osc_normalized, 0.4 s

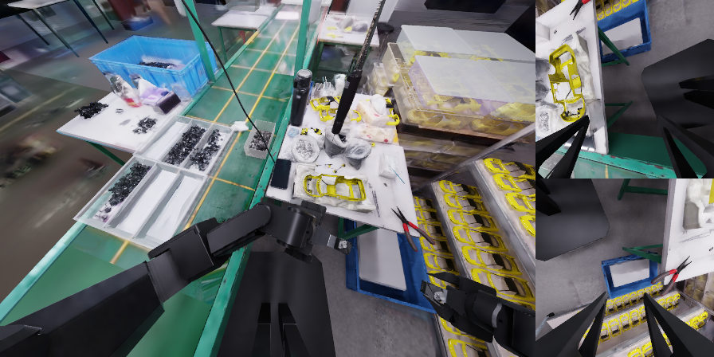R 177 -399 110, 32 -1 -95, 88 -36 30, 52. L 311 -96 138, 13 -46 -88, -88 35 -31, 99. Base. Camera 220 25 599, 51 1 -86, 1 -100 -1

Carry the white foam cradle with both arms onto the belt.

[0.000, 0.000, 0.000, 0.000, 0.000, 0.000, -0.02, 0.000, 0.000, 0.000, 0.000, 0.000, 0.000, -0.98, 0.124, -0.022, 0.044]
